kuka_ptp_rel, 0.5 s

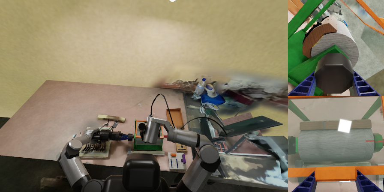R joints 36 -157 -93 -108 -115 85 -11, 353 -76 234, 44 0 -90, 0 -100 0, 56. L joints 93 154 67 -75 34 -74 -4, 405 72 105, 1 -100 0, -67 0 74, 54. Camera -91 -22 1077, 70 -1 -71, 2 -100 3

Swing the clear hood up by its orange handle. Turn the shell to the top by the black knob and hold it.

R: PTP_REL {A1 -3.70, A2 -1.15, A3 -0.25, A4 7.42, A5 6.35, A6 1.68, A7 -4.31}
R: GRIP(35.6)
L: GRIP(29.7)
